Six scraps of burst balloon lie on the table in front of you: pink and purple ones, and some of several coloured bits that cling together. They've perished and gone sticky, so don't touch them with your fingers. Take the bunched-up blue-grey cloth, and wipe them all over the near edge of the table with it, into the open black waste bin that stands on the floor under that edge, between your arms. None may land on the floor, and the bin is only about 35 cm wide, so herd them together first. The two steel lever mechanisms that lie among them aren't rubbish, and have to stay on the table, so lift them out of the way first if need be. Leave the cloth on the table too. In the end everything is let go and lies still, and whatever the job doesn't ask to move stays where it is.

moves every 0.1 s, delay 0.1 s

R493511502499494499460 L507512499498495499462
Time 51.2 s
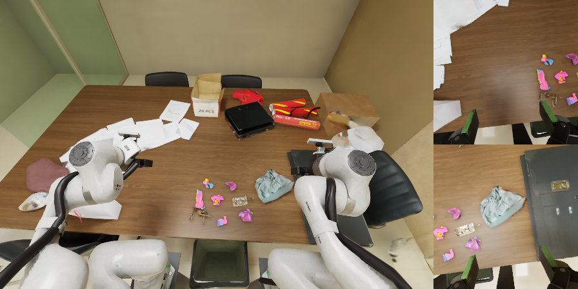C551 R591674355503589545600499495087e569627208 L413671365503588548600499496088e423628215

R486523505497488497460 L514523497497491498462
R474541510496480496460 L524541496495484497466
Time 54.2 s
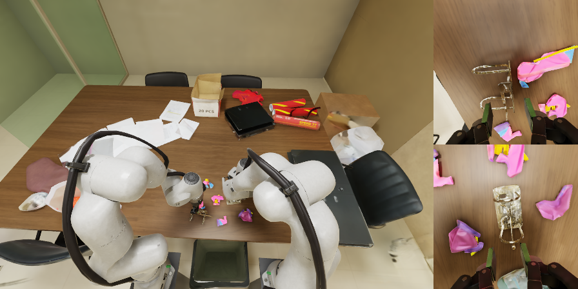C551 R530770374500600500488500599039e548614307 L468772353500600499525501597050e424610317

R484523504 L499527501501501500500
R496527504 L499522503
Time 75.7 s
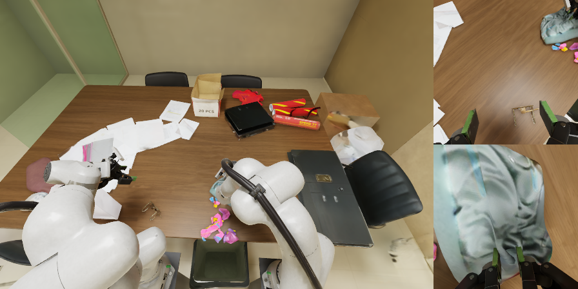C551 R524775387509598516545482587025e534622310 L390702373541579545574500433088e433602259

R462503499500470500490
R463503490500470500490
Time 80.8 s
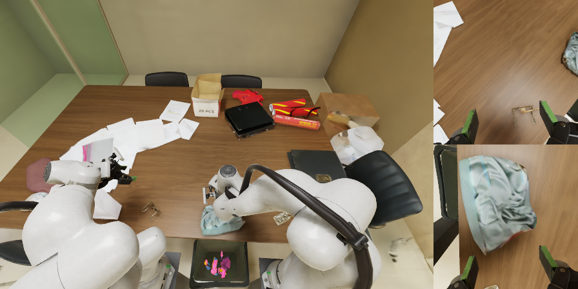C551 R508748350499600501480499598087e561602284 L390702373541579545574500433088e433602259

hold
hold
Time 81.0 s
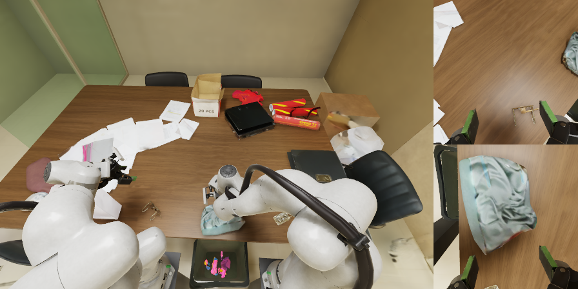C551 R508748350499600501480499598087e561602284 L390702373541579545574500433088e433602259

hold
hold
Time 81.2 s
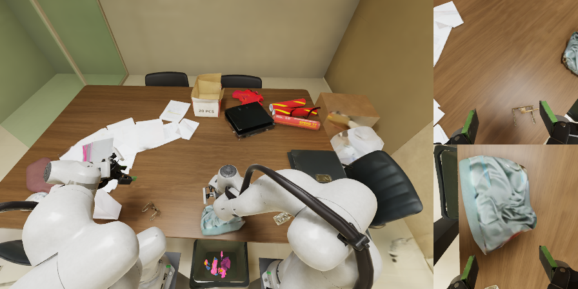C551 R508747350499600501480499598087e561602284 L390702373541579545574500433088e433602259

hold
hold
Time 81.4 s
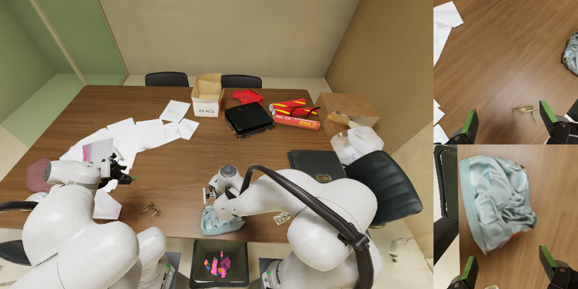C551 R508747350499600501480499598087e561602283 L390702373541579545574500433088e433602259

hold
hold
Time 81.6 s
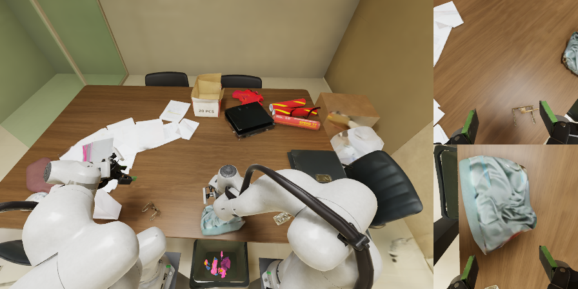C551 R508747350499600501480499598087e561602283 L390702373541579545574500433088e433602259

hold
hold
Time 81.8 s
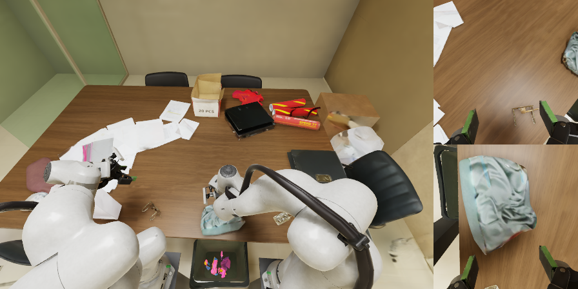C551 R508747350499600501480499598087e561602283 L390702373541579545574500433088e433602259

hold
hold
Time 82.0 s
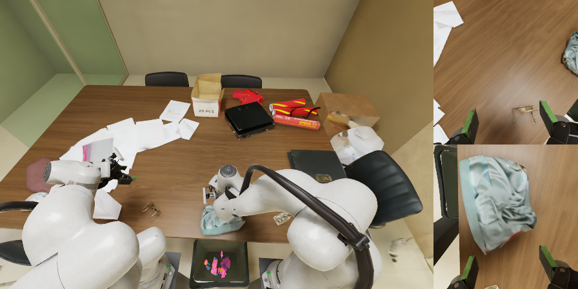C551 R508747350499600501480499598087e561602283 L390702373541579545574500433088e433602259

done
